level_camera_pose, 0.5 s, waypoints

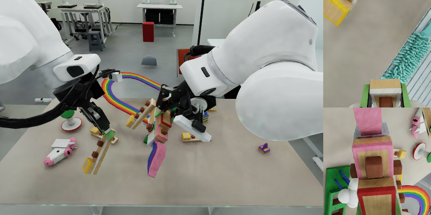R 11 314 367, -57 79 24, -81 -59 0, 32. L -145 349 329, 40 91 -8, 61 -33 -72, 31. Camera 584, 1 61 79, 100 -2 0
R503578342443579524419441500032 L464587332540591492561467428031

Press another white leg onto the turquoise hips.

R503578342443579524419441500001 L482574333542591496505493400000
